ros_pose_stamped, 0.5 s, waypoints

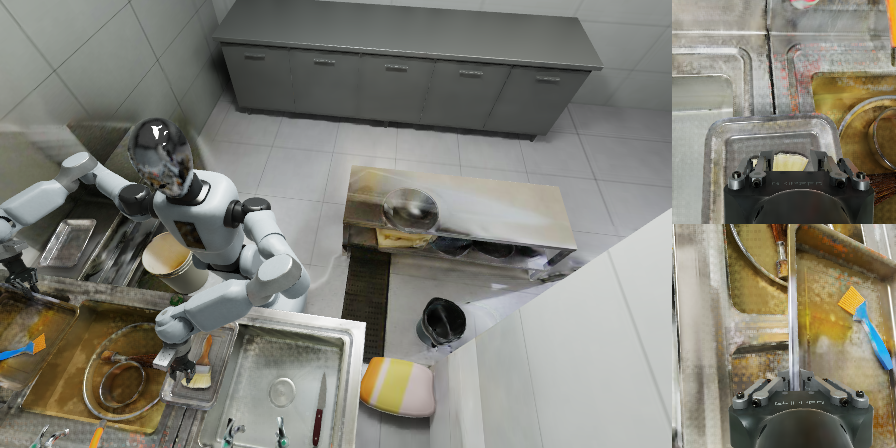R 328 -612 87, 53 23 -81, 84 -10 53, 13. L 523 56 88, 42 -16 -90, -10 -99 12, 44. Camera 583 585 1266, -54 -8 -84, -14 99 0
right_pose: {position: {x: 0.3276, y: -0.6116, z: 0.0866}, orientation: {x: 0.685, y: 0.661, z: 0.287, w: 0.107}}
right_gripper: {position: 0.0128}
left_pose: {position: {x: 0.5226, y: 0.0560, z: 0.0880}, orientation: {x: 0.973, y: -0.036, z: 0.217, w: 0.072}}
left_gripper: {position: 0.0442}

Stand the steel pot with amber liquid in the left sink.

right_gripper: {position: 0.0000}
left_pose: {position: {x: 0.5298, y: -0.0897, z: 0.0556}, orientation: {x: 0.977, y: -0.046, z: 0.184, w: 0.093}}
left_gripper: {position: 0.0443}
